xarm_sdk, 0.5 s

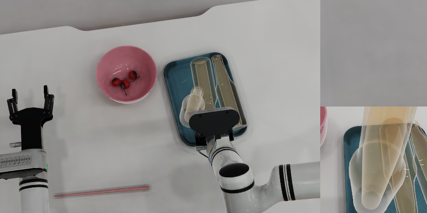R 364 -113 28, 52 -8 -85, -4 -100 7, 35. L 497 286 126, 100 -3 -7, -4 -100 -6, 62. Camera 120 57 1033, 31 -6 -95, -18 -98 0
right.set_servo_cartesian([363.8, -113.4, 27.6, 175.3, -31.6, 0.1])
right.set_gripper_position(485)
left.set_servo_cartesian([496.9, 285.8, 125.9, -135.6, -84.7, -46.3])
left.set_gripper_position(850)

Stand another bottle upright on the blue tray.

right.set_servo_cartesian([363.5, -114.1, 26.2, 175.3, -31.5, 0.2])
right.set_gripper_position(343)
